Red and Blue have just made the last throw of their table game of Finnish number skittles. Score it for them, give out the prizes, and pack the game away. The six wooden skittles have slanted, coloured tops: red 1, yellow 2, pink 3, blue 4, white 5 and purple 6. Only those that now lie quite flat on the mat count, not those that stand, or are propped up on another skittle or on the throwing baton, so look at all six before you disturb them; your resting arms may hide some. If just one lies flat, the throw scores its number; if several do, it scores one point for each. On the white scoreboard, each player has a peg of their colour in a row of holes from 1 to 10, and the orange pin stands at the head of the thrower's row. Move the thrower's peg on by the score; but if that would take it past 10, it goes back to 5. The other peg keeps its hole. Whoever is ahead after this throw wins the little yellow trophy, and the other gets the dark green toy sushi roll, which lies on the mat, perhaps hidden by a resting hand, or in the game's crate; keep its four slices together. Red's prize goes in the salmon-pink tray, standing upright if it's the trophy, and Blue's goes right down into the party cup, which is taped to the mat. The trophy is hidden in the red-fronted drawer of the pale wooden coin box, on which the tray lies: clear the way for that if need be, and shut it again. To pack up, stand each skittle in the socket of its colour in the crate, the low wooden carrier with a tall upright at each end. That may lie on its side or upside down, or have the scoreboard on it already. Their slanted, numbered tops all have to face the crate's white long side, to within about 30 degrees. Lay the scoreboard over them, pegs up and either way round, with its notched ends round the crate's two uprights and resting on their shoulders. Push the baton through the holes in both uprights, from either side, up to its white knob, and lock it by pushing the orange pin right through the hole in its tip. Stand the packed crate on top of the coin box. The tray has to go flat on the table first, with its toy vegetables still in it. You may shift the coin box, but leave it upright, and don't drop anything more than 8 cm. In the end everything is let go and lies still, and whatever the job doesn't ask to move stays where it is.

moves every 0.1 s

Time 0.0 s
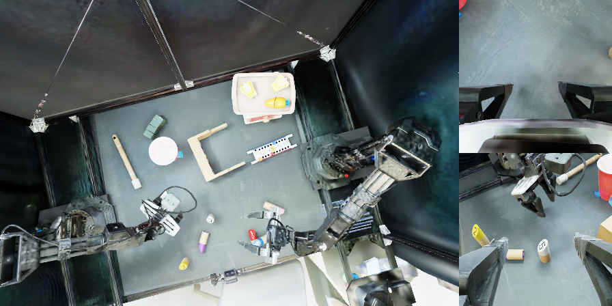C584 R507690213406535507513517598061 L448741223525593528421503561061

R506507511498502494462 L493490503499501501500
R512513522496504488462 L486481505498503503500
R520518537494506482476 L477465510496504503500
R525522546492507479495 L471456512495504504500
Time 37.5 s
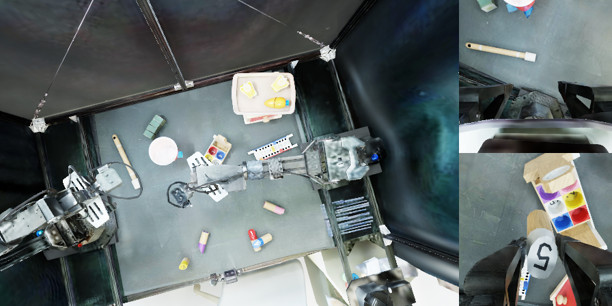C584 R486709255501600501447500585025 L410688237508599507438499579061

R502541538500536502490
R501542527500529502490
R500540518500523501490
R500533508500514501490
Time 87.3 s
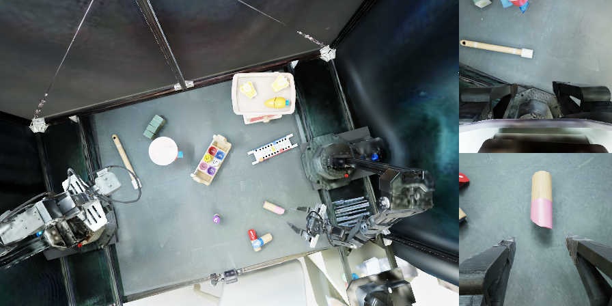C584 R556739217423560524533505594045 L409689235508600505440501580045

L505497507
L505497507
L505498506
L504498505
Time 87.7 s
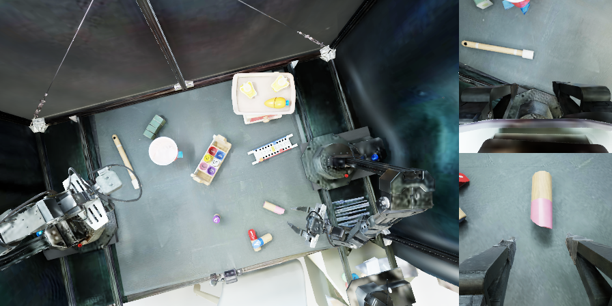C584 R556739217423560524533505594045 L410689236508600505439500579045

L502499504
L502499502
hold
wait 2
R491506503501502500500
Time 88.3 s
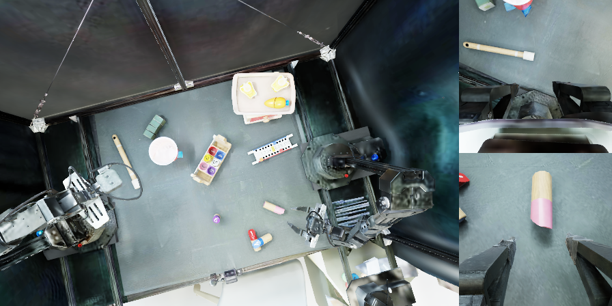C584 R556739216423560524533505594045 L410688237508600506439500579045

R483511506502504500500
R477517509503505499500
R475519511503505500500
R478518509503504500500
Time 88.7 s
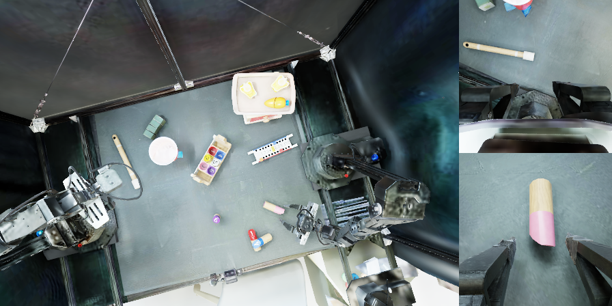C584 R549744219425559529538503593045 L410688237508600506439500579045

R482516508503503500500
R489510505
R494505502
R497502500
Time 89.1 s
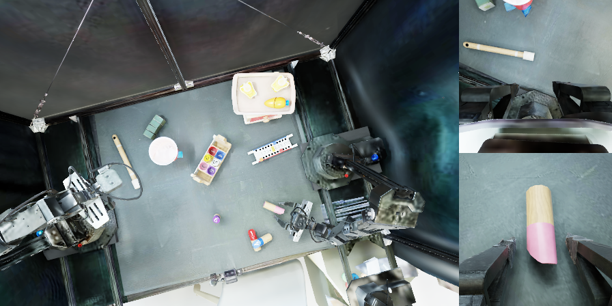C584 R546747221425558531539501592045 L410688237508600506439500579045

R498502500
hold
hold
hold
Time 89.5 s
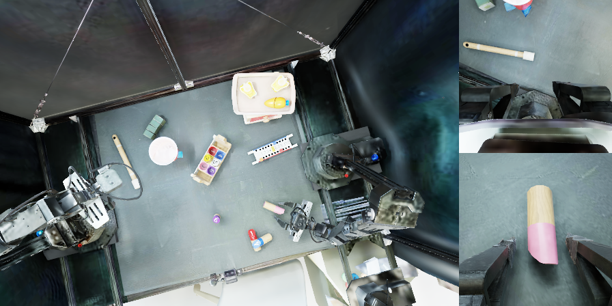C584 R546747221425558531539501592045 L410688237508600506439500579045

hold
R499501499500501499460
R499501499500501499460
R500502500500501499468
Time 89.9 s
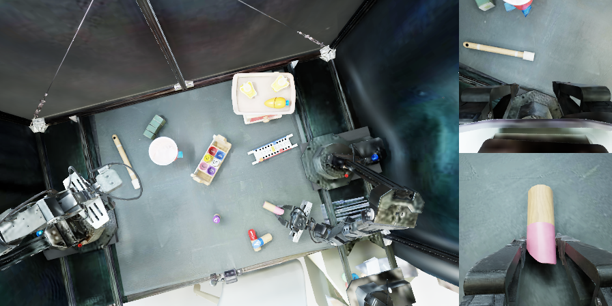C584 R545747220425558531540502592025 L410688237508600506439500579045

R500501501501500499475
R500501501501500499475
R500501501501500499475
R500489502500500500490
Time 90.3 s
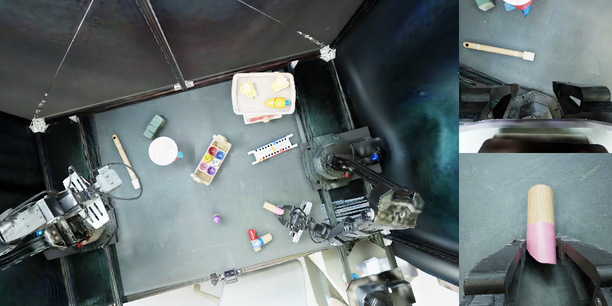C584 R545747220425558531539501592025 L410688237508600506439500579045

R500477502
R500466501502499499490
R500463502504498498490
R496461504510494492490
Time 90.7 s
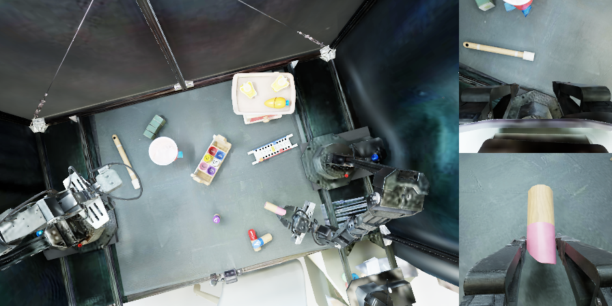C584 R546737221426559532536494593025 L410688237508600506439500579045

R491460505516491486490
R485459508519487482490
R481460510520485480490
R476462512519483479490
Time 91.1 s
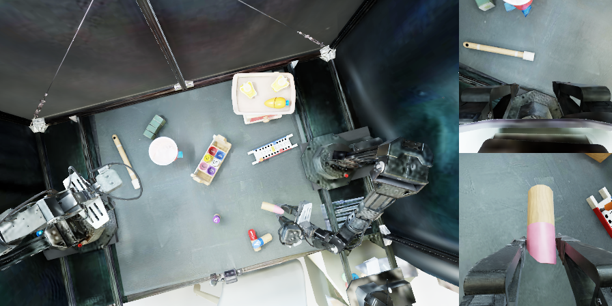C584 R541724225435567537512462592025 L410688237508600506439500579046

R473463512518481478490
R471466513516479478490
R470468514515478479490
R467471515513476480490
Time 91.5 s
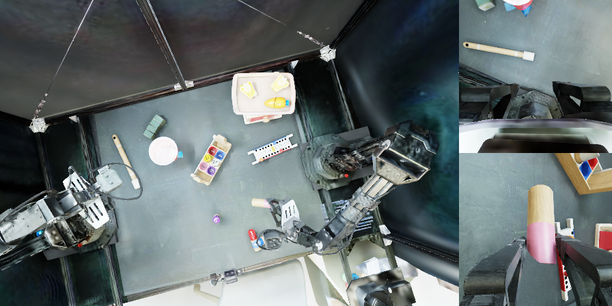C584 R531714231446575538473442577025 L410688237508600506439500579046

R466472515512475480490
R464475515511473481490
R463477515510472482490
R462480515509470484490
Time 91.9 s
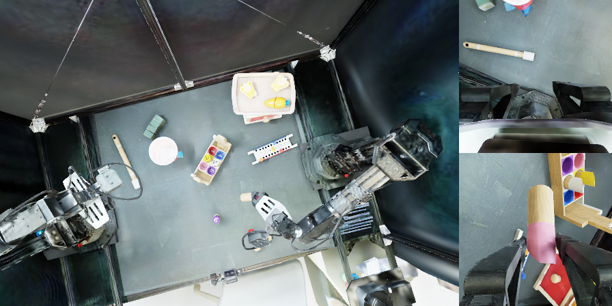C584 R520708238455583534433444549025 L410688237508600506439500579046

R461482516508469485490
R461487516508468487490
R460490517508467488490
R460493516508466490490
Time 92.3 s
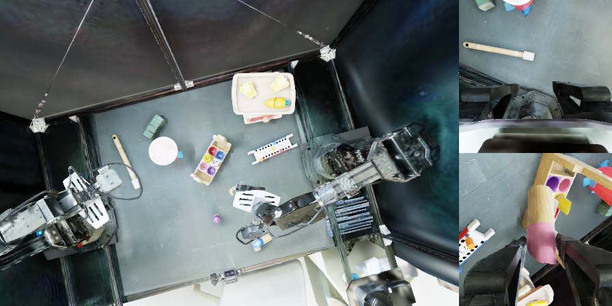C584 R507705245459587527411456508025 L410688237508600506439500579046

R459495517508465492490
R459499516509465494490
R460501516509465496490
R461505516510465497490
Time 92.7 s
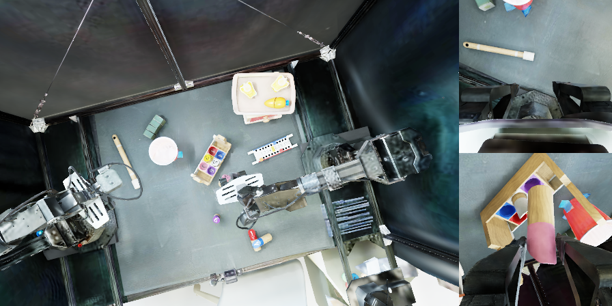C584 R495707252458589520414468461025 L410688237508600506439500579046

R461507516511465499490
R462512515513465500490
R463515515514465501490
R466520512515466503490
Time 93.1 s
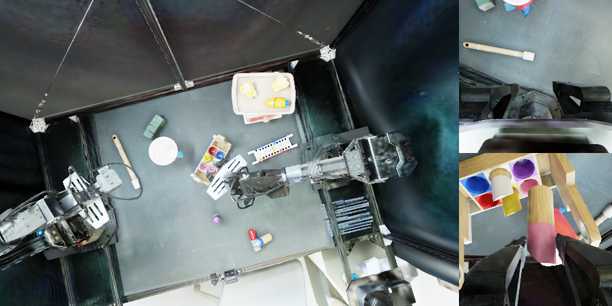C584 R483713258453587515439481423025 L410688237508600506439500579046

R469523512515468504490
R478525509514473504490
R485525506513477503490
R492520502511483502490
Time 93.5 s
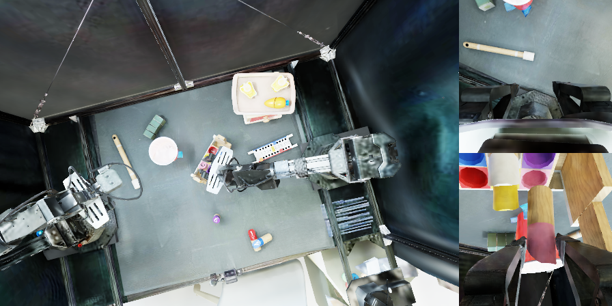C584 R475722262446583514467494406025 L410688237508600506439500579046

R495515500508488502490
R497507499504493502490
R499502498502496501490
R500498499
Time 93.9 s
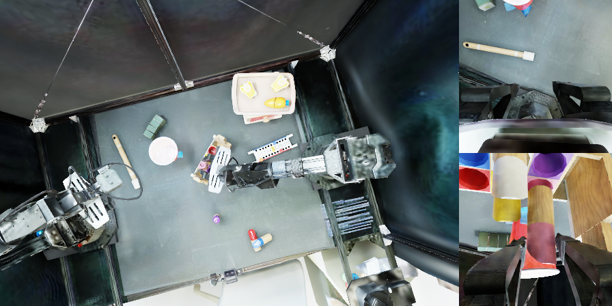C584 R475726262444582514475499403025 L410688237508600506438500579046

R500498499
R500497499
R500497499
R499497499
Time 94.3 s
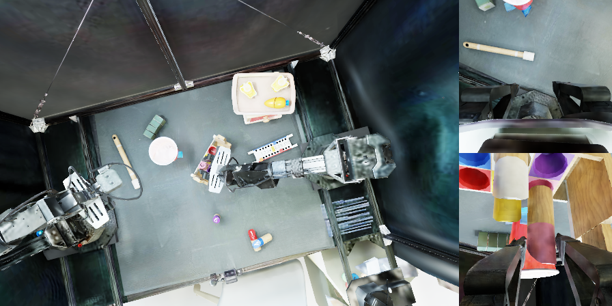C584 R475726262444582514475499403025 L410688237508600506438500579046

R499497499
R499497499
R499498499
R499498499
R500498499
R500498499
R500498500
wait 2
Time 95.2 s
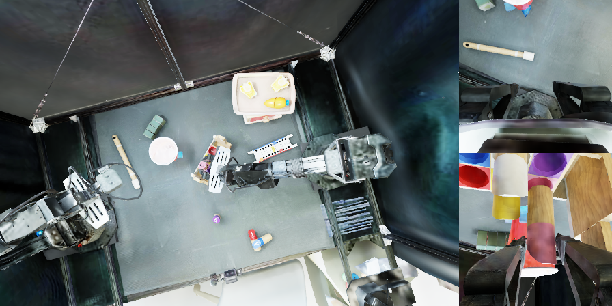C584 R474725262444581514476499403025 L410688237508600506438500579046

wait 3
R500501501
R500502502
R500504501
R500505501
R499506502500501499490
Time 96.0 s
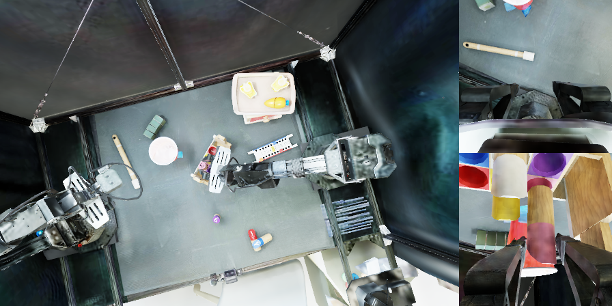C584 R474725262443581513476499403025 L410688237508600506438500579046

R500507502
R499508502
R499509502
R499511502501501497490
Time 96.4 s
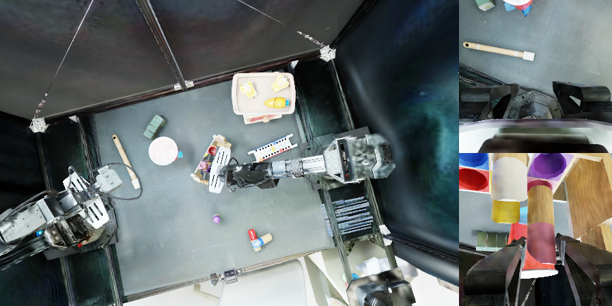C584 R474726262443581513476499403025 L410688237508600506438500579046

R499512502
R499513501
R498512501
R498510500
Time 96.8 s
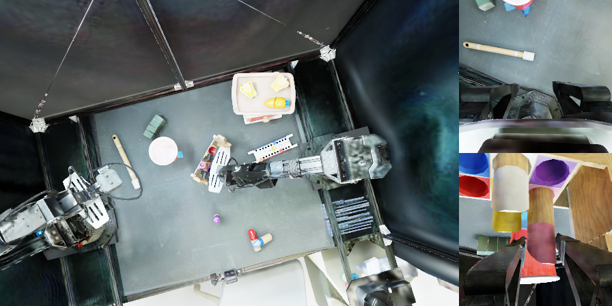C584 R474729262444582514475500403025 L410688237508600506438500579046

R499509500
R500507500
R500506500
R500506501
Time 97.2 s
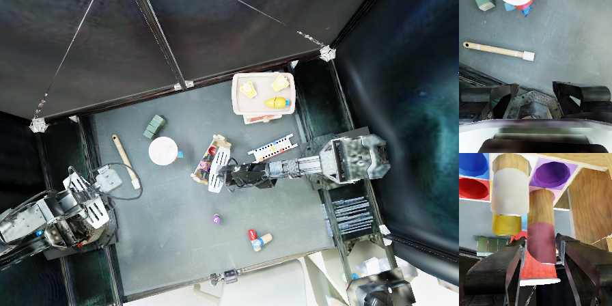C584 R474729262444582514475500403025 L410688237508600506438500579046

R500506501
R500504500
R500502500
hold
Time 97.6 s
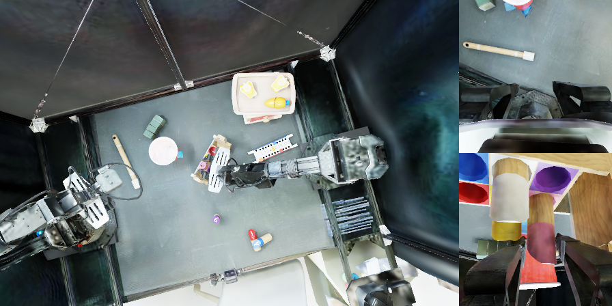C584 R474731262445582514475500403025 L410688237508600506438500579046

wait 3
R499500500500500499514
hold
hold
R499499500499499500492
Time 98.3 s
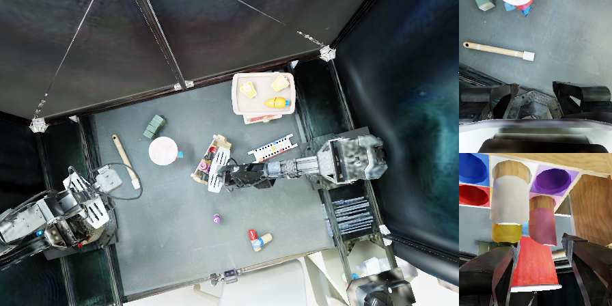C584 R475731262446583514475500403036 L410688237508600506438500579046

R499499500500499500491
R499498500500500501494
hold
hold
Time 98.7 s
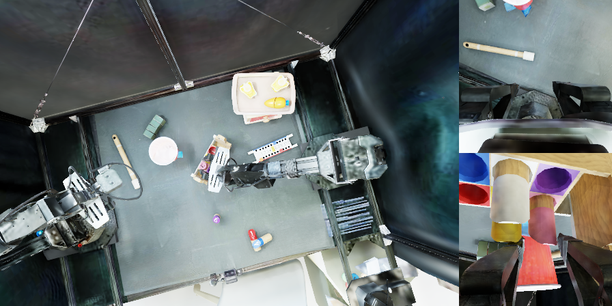C584 R474731262446583514475500403029 L410688237508600506438500579046

hold
R505493499
R509487498
R513482497499500499500
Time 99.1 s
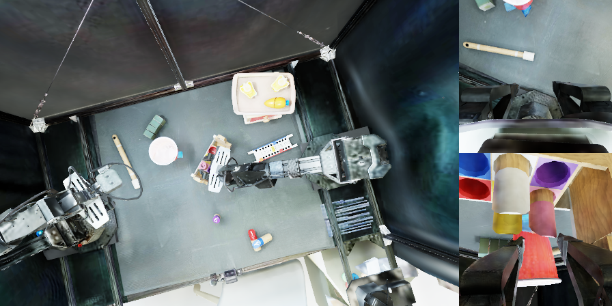C584 R475729262445583514474500403029 L410688237508600506438500579046

R516482496
R517483495
R517483494
R517484490497504497500
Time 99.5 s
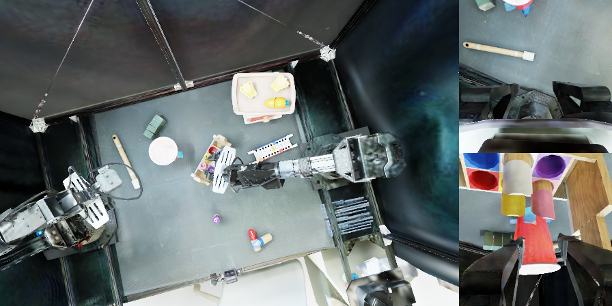C584 R479722262446583514473499404029 L410688237508600506438500579046

R517485487494510494500
R515488475488519491500
R512487464484526490500
R510491451481532488500
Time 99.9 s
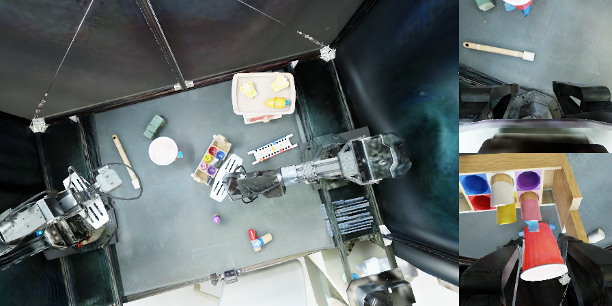C584 R484717254459590513448489415029 L410688237508600506438500579046

R509498443479535485500
R508503438477537484500
R508506436477537484500
R506509438477537484500
